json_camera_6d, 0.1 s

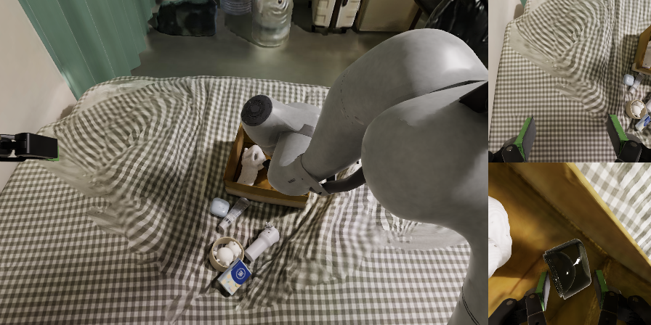R 140 -4 945, 34 28 90, 78 -62 -10, 59. L -332 -12 498, -2 6 100, 100 -4 2, 88. Camera 834, 0 -55 -83
{"right": {"position": [0.140, -0.004, 0.945], "rotation": [-0.528, -0.733, 0.429, 0.779, -0.620, -0.099], "gripper": 0.059}, "left": {"position": [-0.332, -0.012, 0.498], "rotation": [-0.042, -0.997, 0.063, 0.999, -0.040, 0.022], "gripper": 0.088}}

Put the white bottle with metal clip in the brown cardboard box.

{"right": {"position": [0.140, -0.006, 0.943], "rotation": [-0.528, -0.734, 0.427, 0.779, -0.619, -0.101], "gripper": 0.059}, "left": {"position": [-0.331, -0.012, 0.498], "rotation": [-0.041, -0.997, 0.063, 0.999, -0.040, 0.022], "gripper": 0.088}}
